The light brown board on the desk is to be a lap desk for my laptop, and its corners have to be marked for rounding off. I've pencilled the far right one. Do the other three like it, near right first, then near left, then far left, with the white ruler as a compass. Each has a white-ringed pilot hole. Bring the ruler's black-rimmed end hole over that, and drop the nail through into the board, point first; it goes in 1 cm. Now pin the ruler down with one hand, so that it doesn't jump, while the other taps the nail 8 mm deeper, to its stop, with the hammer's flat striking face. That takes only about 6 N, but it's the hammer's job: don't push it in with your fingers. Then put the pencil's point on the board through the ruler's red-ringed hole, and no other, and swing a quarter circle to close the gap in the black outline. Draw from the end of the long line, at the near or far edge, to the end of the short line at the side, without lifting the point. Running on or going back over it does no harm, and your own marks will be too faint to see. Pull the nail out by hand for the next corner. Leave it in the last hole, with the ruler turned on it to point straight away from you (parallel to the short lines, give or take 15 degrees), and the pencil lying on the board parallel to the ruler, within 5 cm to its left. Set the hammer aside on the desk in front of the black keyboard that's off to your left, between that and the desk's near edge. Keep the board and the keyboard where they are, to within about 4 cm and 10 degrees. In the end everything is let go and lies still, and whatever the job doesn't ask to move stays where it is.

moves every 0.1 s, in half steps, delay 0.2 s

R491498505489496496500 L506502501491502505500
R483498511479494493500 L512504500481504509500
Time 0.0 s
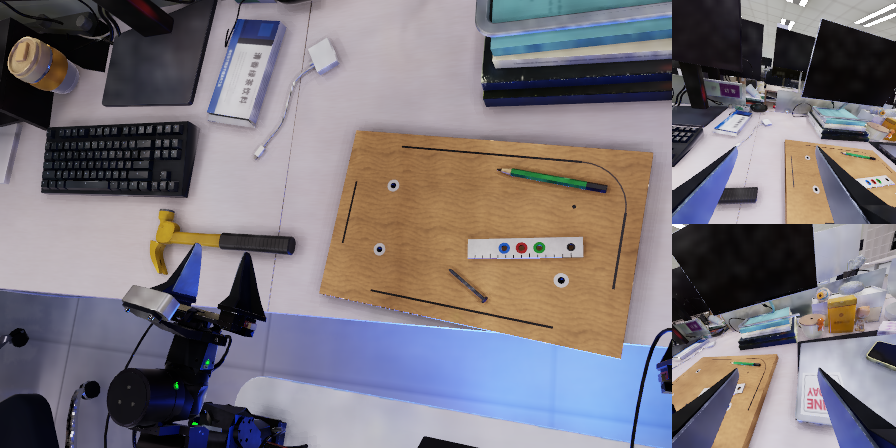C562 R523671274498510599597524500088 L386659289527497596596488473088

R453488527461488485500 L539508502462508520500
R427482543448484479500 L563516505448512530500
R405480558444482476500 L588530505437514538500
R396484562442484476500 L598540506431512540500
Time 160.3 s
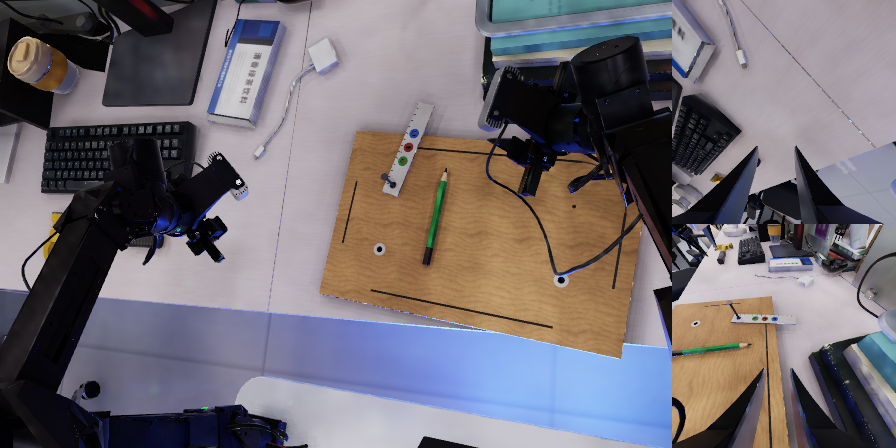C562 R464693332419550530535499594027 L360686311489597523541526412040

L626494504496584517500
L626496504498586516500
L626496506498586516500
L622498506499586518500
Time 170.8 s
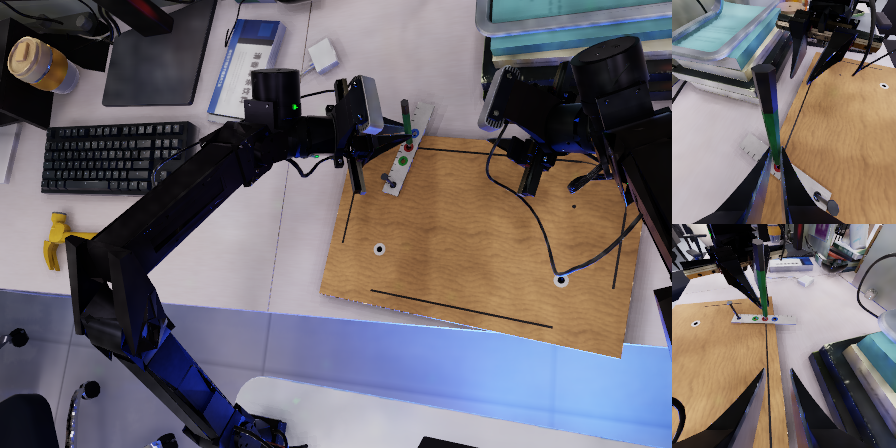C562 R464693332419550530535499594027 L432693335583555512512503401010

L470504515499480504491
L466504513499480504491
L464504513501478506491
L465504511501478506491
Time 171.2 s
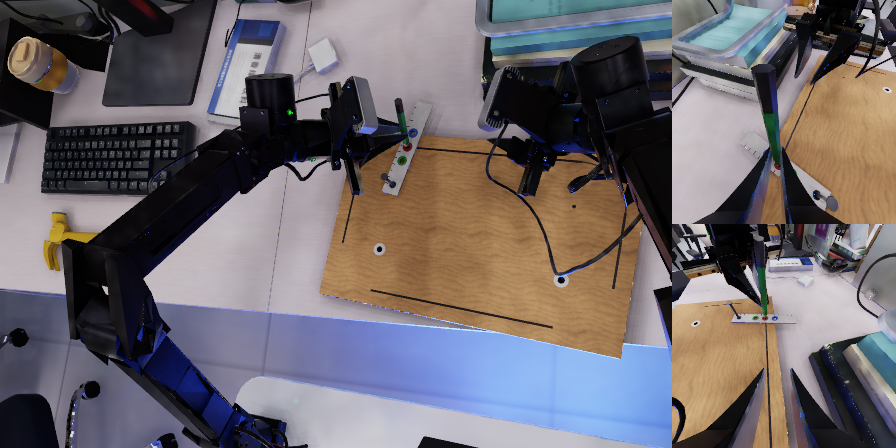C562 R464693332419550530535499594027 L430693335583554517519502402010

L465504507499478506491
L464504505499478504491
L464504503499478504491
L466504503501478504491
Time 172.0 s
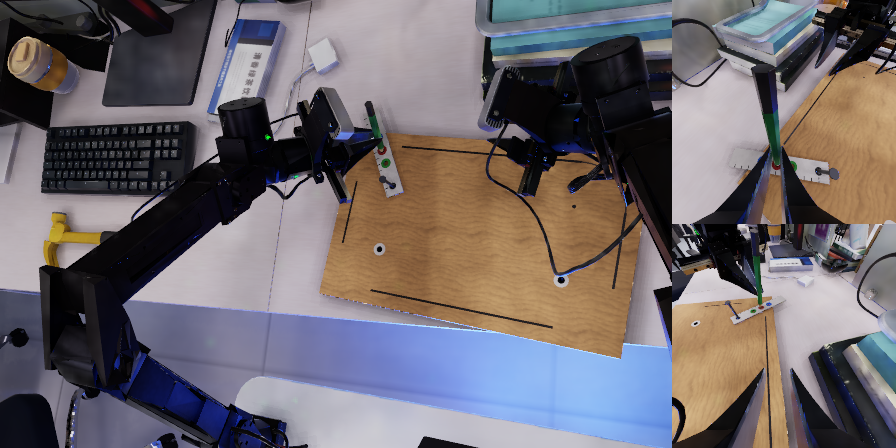C562 R464693332419550530535499594027 L421693334577554533537503407010

L471504492499478504491
L470504490498478502491
L472504488498478502491
L474504488498478502491
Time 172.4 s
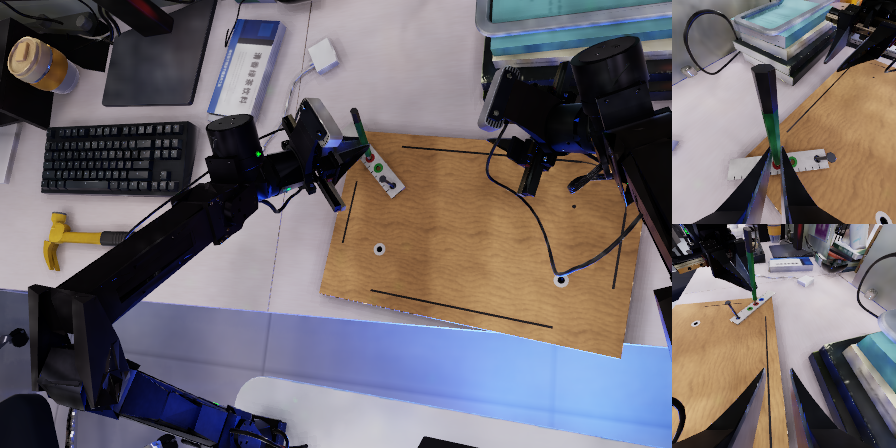C562 R464693332419550530535499594027 L416693331572555542549503413010

L476504485498478502491
L479504483498478502491
L483504482498478502491
L485504482498478502491
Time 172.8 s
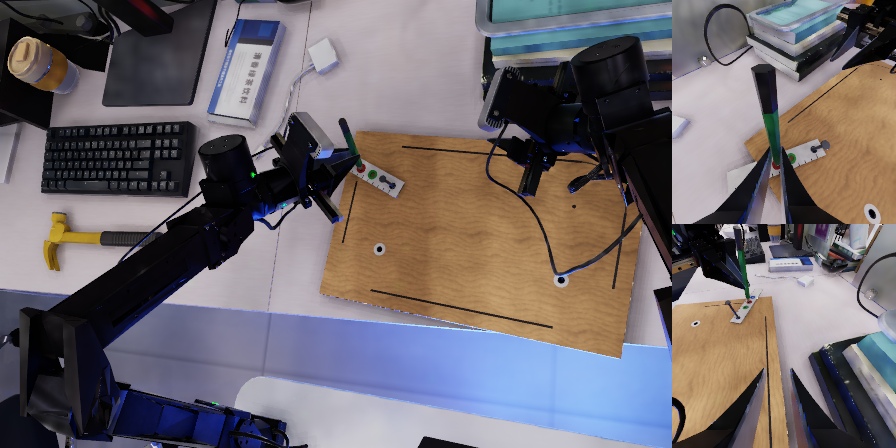C562 R464693332419550530535499594027 L412693328567554550558503419010

L487504480498480502491
L487504480498482502491
L489504481498486502491
L494504485498492502491
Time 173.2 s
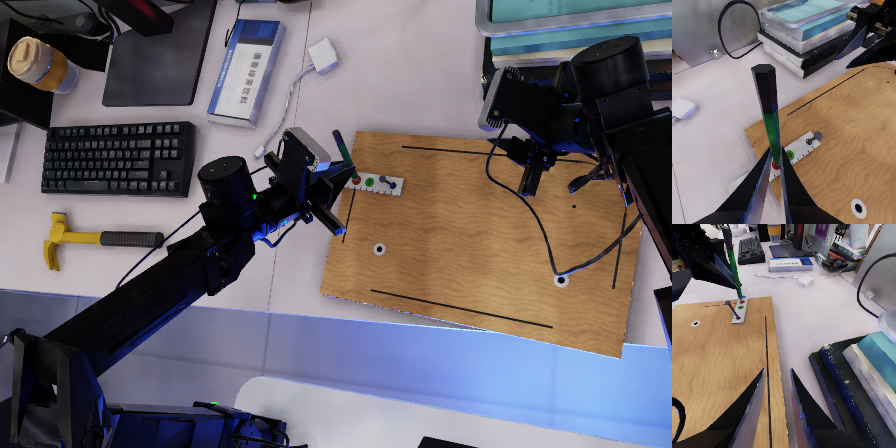C562 R464693332419550530535499594027 L411693323562555556566503425010

L495504493
L495504497
L496504499
L496504499
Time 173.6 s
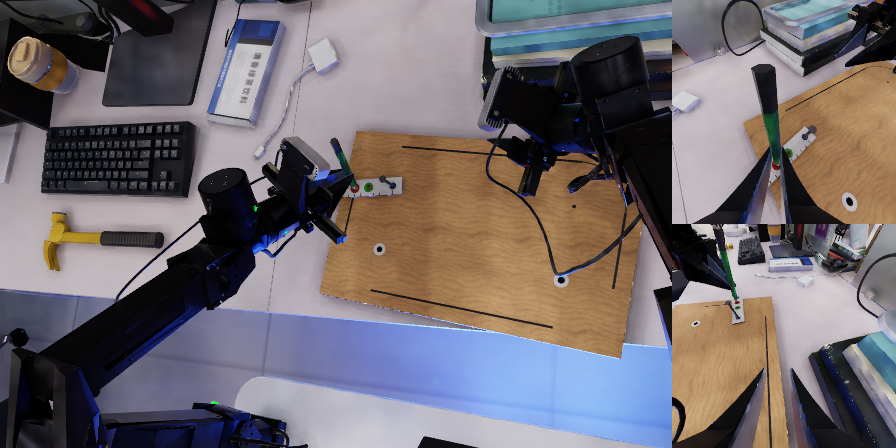C562 R464693332419550530535499594027 L411693321561555558567503426010

L496504501
L496504501
L496504501
L496502501
L496502501
L496502499
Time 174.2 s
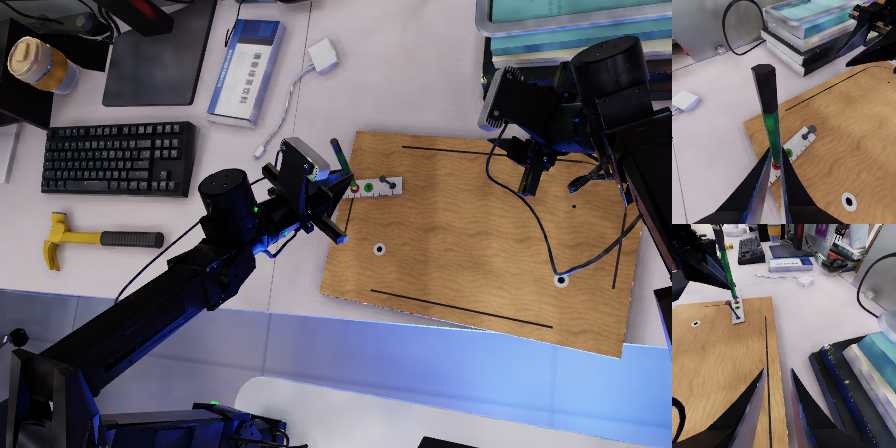C562 R464693332419550530535499594027 L411693321560555558568503427010

L498502498
L495500497505498493491
L493500495512500488491
L493496493521500479491
L493496491525502474491
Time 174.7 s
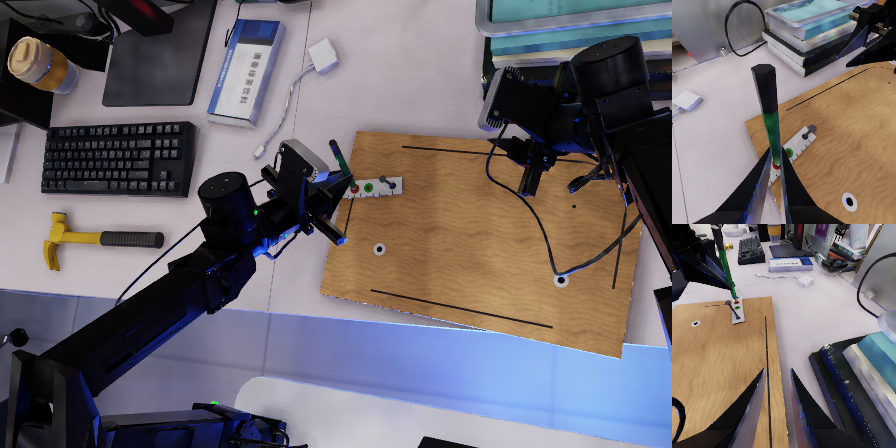C562 R464693332419550530535499594027 L410693321561551561569504427010

L491494495525502474491
L492494497523500478491
L496494515516506486491
L502494530507514493491
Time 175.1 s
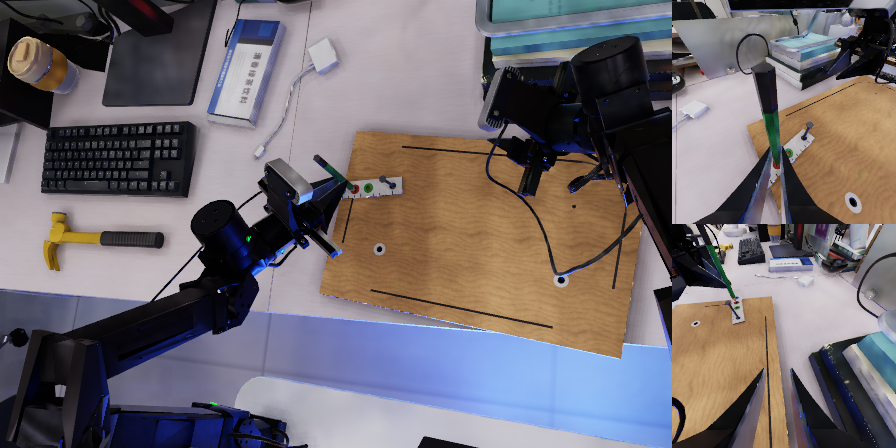C562 R464693332419550530535499594027 L409693319568531566569504427010

L509496537504520497491
L515498534502526500491
L522496529504528501491
L524496527502528502491
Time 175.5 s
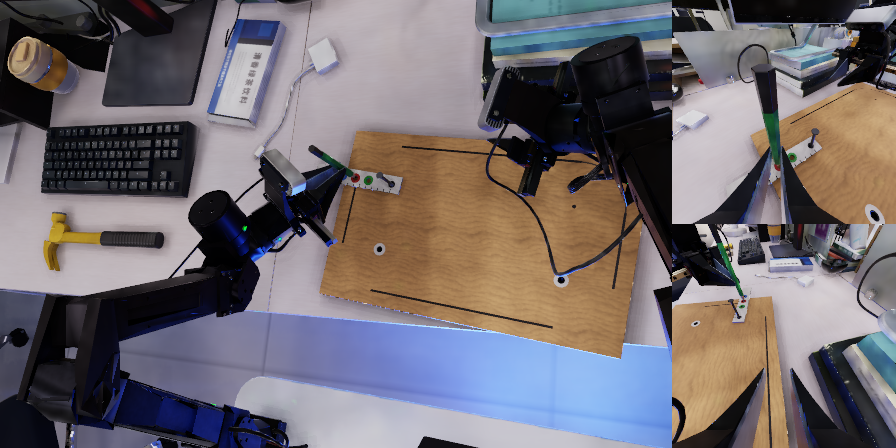C562 R464693332419550530535499594027 L409694326575528560562503422010

L530496524502528500491
L531496522502530500491
L535496517504530499491
L538498513504530499491
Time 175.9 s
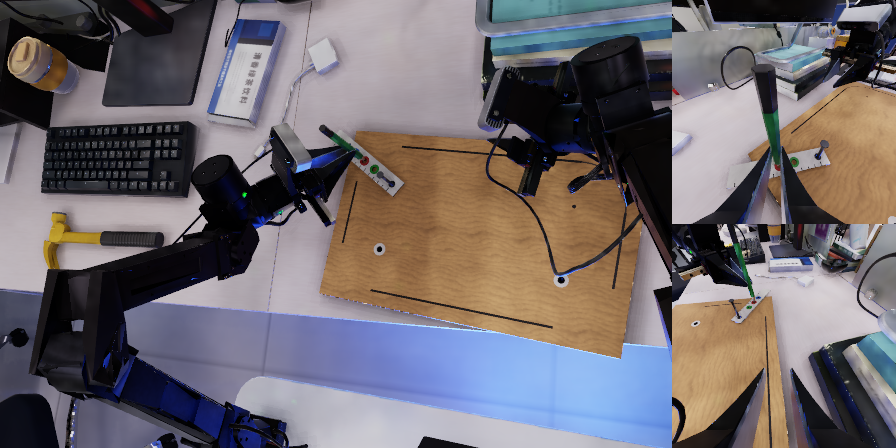C562 R464693332419550530535499594027 L413694332583528548549503413010

L542496508504530499491
L543498506504530499491
L544498500502530500491
L544496494502530500491
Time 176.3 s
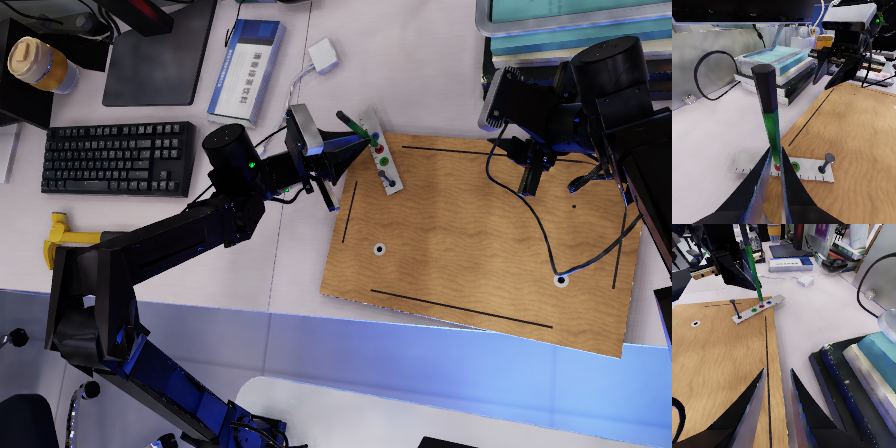C562 R464693332419550530535499594027 L420694336590528533534503406010

L539498490502526500491
L532498487502522498491
L521498489502516498491
L511498492502510498491
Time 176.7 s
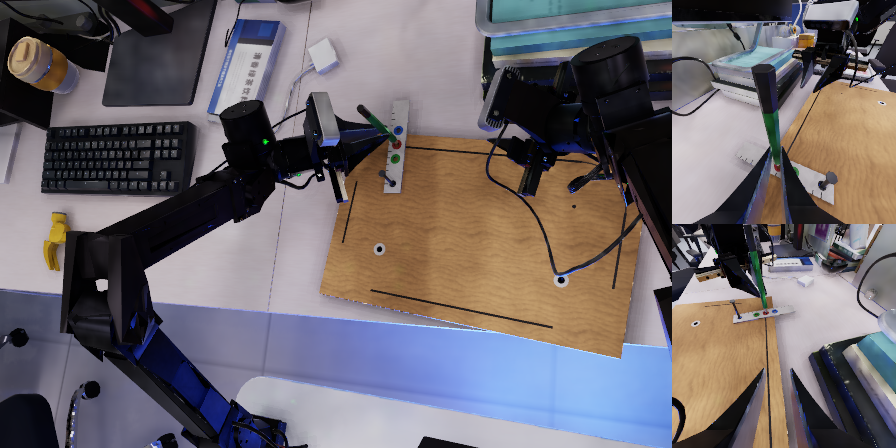C562 R464693332419550530535499594027 L426694336593529521520504402010

L507496493501506496491
L507496493
L505496495
L505496495
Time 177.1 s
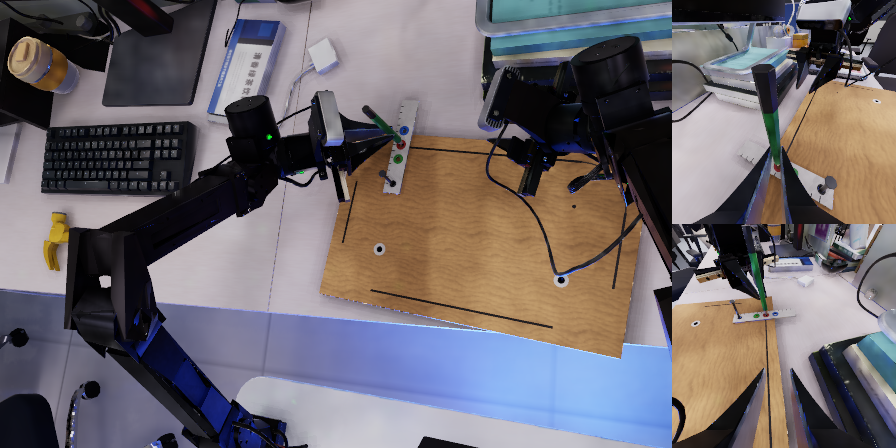C562 R464693332419550530535499594027 L427694336594529519518505402010

L505496495
L504498497
hold
hold
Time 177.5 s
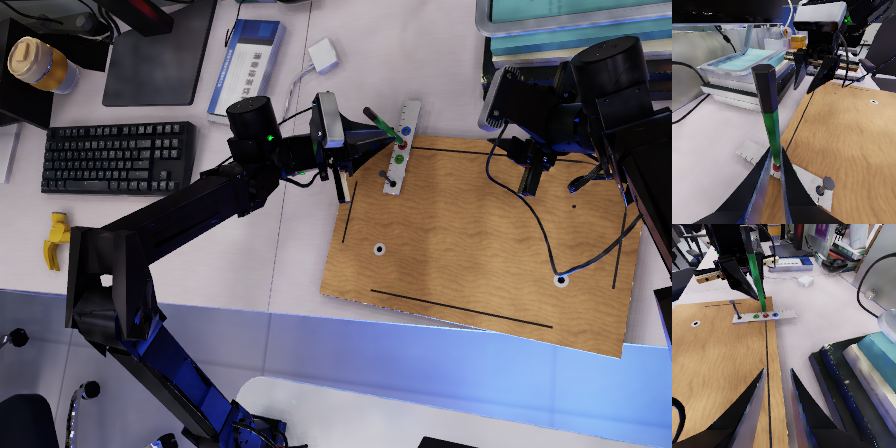C562 R464693332419550530535499594027 L428694335595528517516504401010

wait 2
L498494500
L498490500
L498476500
L498462498502500502491
L496450501518502514491
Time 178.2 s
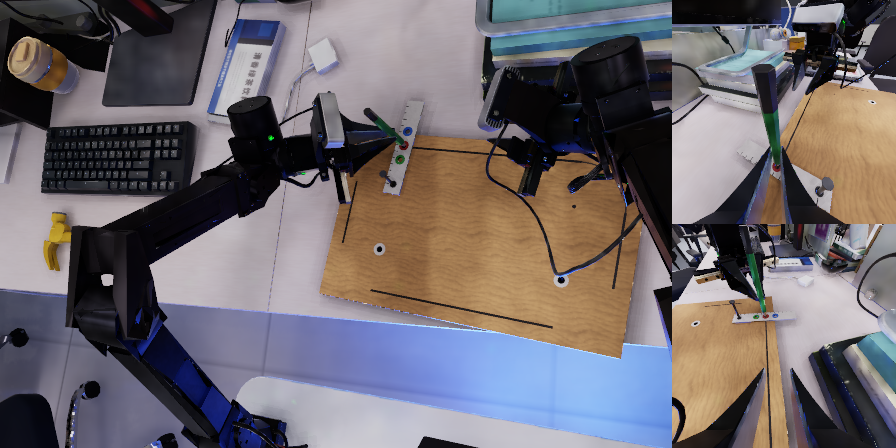C562 R464693332419550530535499594027 L428693335595528516516503401010

L494452503532504524491
L493468505550510541491
L492486503562516552491
L488498502568524561491
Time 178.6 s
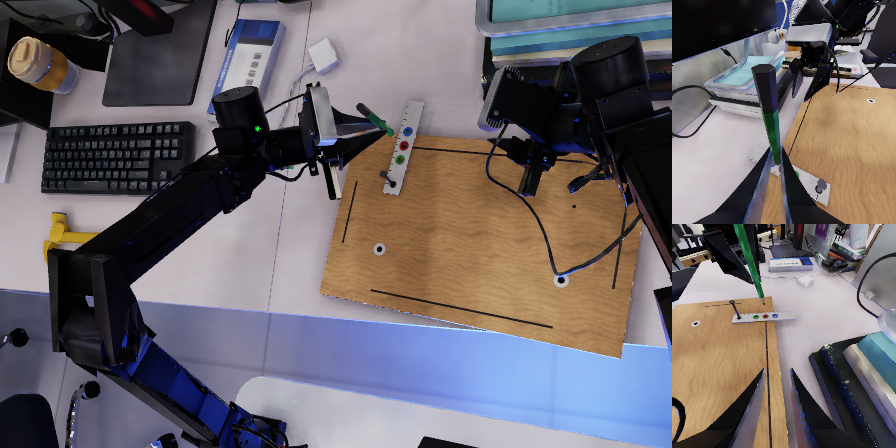C562 R464693332419550530535499594027 L427684336592536519511521403010

L486504504568528563491
L484508504564534565491
L484510502560538566492
L484512502556544567492
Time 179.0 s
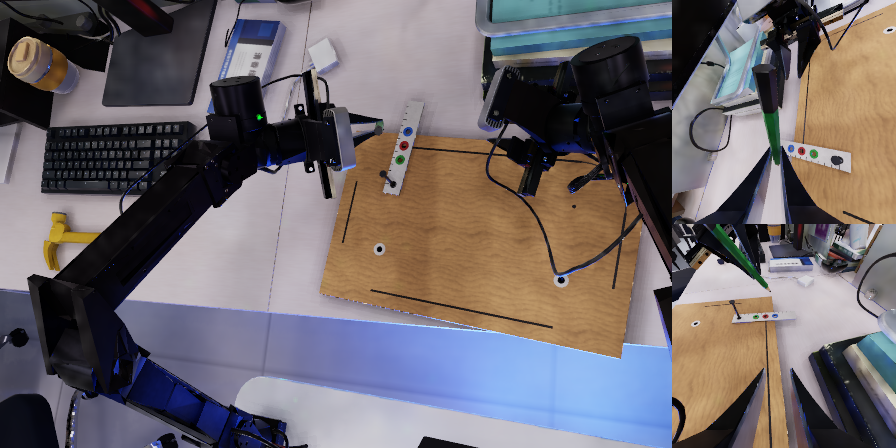C562 R464693332419550530535499594027 L425683337577559523480556420010

L482514503552548567491
L482518503548552568491
L480524501544554568491
L482528501538558569491
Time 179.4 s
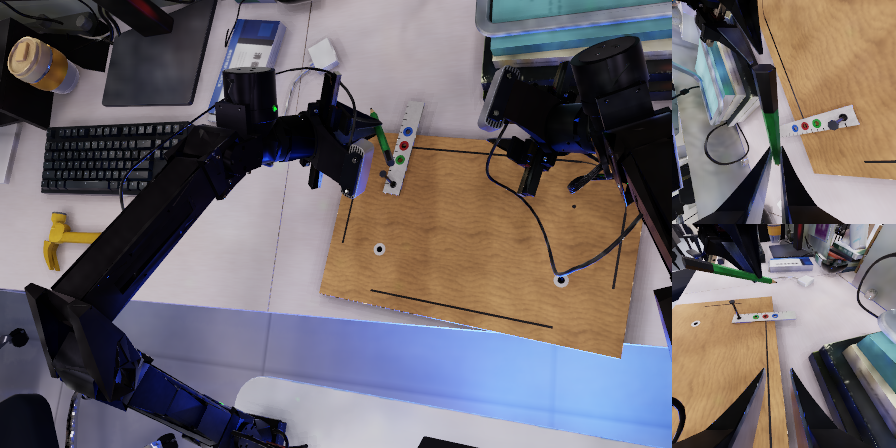C562 R464693332419550530535499594027 L424683338557578526437561453010

L480528501534560570491
L480530501531562570491
L480532501526564569491
L482538503520560566492
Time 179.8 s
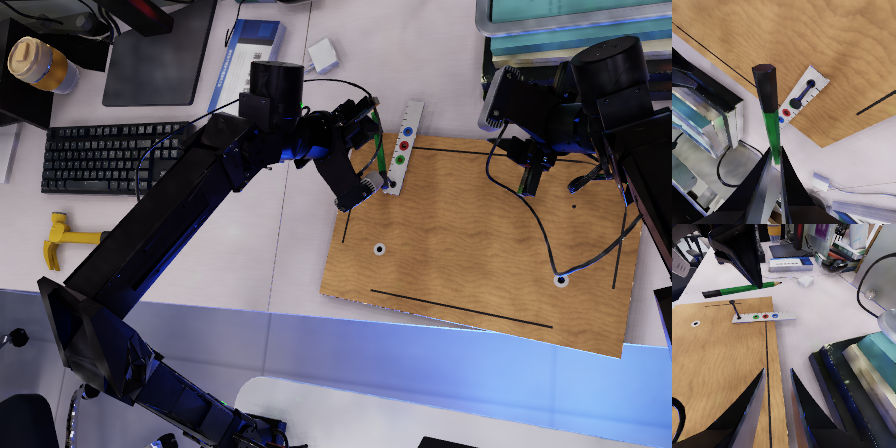C562 R464693332419550530535499594027 L424687339532591527406535494010

L482542503517556560492
L476558500511538547491
L468568501505522536491
L480540503503510518491
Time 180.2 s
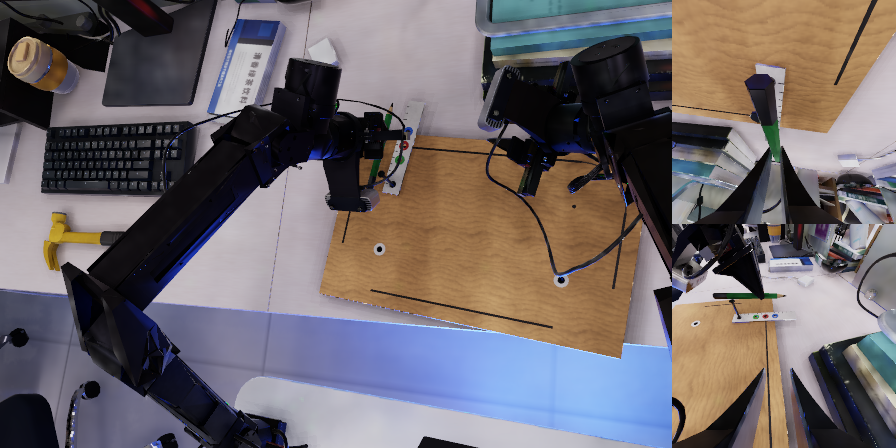C562 R464693332419550530535499594027 L425694339512595529405503530010

L491514507505504507491
L493504505503502506491
L492502501501500506491
L492502499501500506491
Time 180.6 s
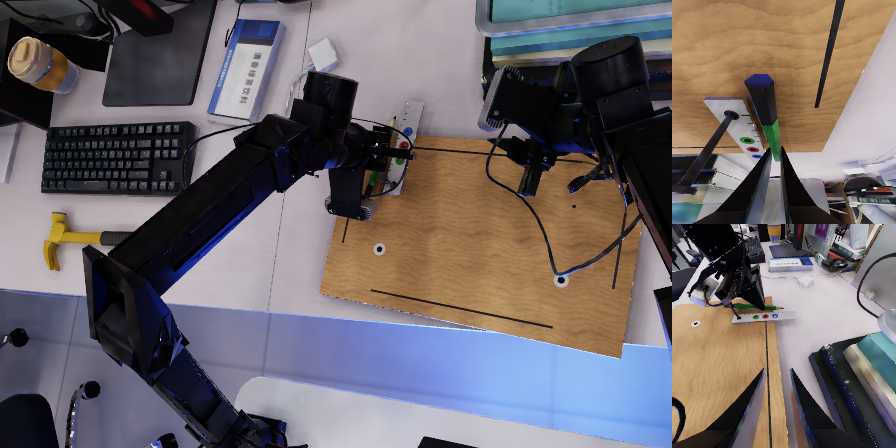C562 R464693332419550530535499594027 L424699339509595530406498535010

L492502499
L492502499
L492502499
L496502499
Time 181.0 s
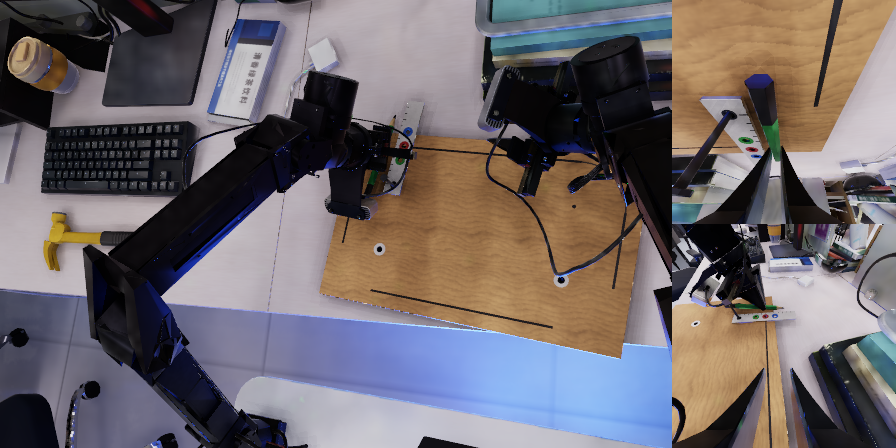C562 R464693332419550530535499594027 L424699339508595531406497534010

L495502497
L496502499
L498502498
L498502498
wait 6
R507486495 L498500498498500500514
R517474491 L498500498498500500511
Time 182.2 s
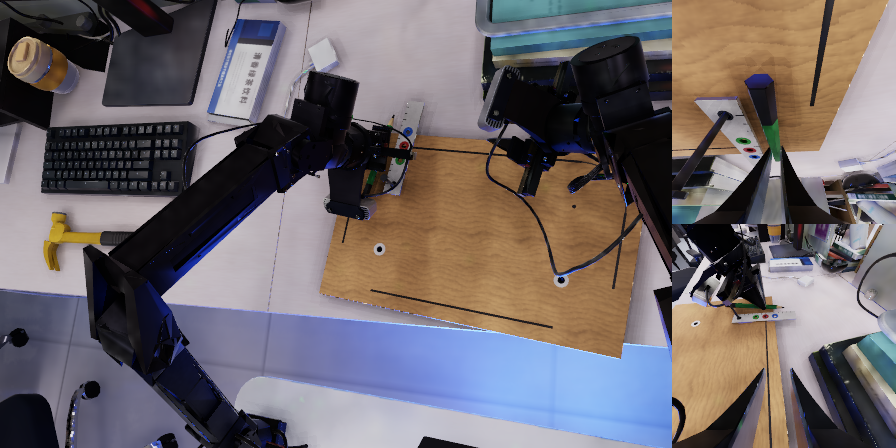C562 R464693332419550530535499594027 L423699339507595531406496535010

R541452478 L500498500500500500508
R560440465 L507494503
R553452464 L507480503
R538470470 L505466503
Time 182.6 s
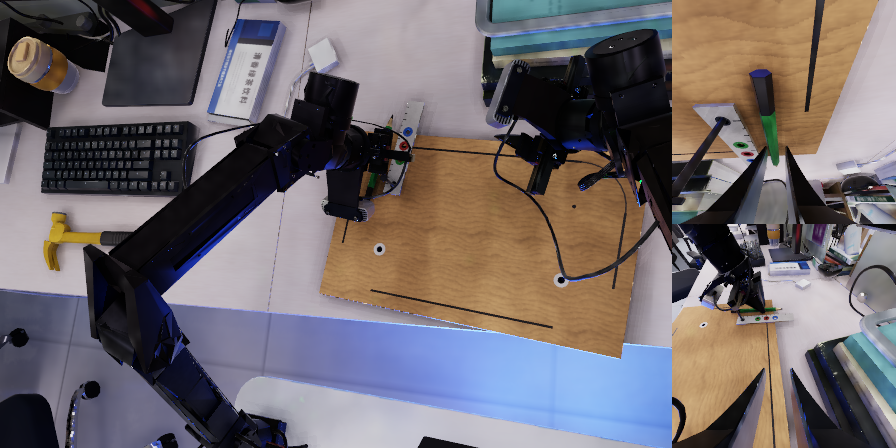C562 R471685329419550532536499593027 L422700339505595529406495534020

R517494479 L498438500
R504502487 L492414499505500495500
R499504494 L477406493505500495500
R499502494 L467410485
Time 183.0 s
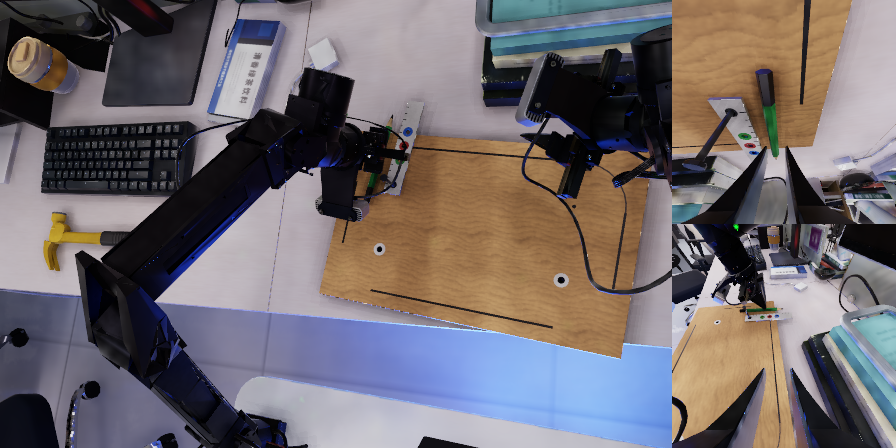C562 R476681326419550532536499593027 L421692338505596529406494534020

R499502494 L472432486
R497502494 L482450490
R497502496 L495472497
L502482502
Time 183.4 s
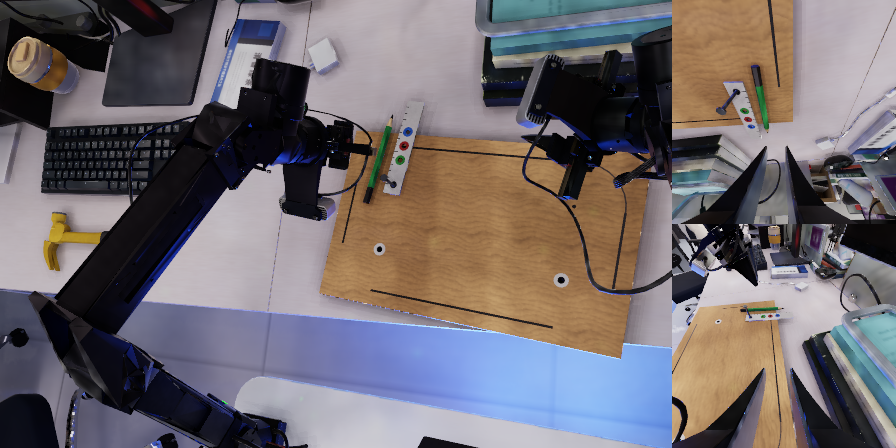C562 R476681326419550531535499594027 L415681335504596529406494533020

L507486505503502495500
L507486507505502495500
L507486507505502495500
L507486507505502495500
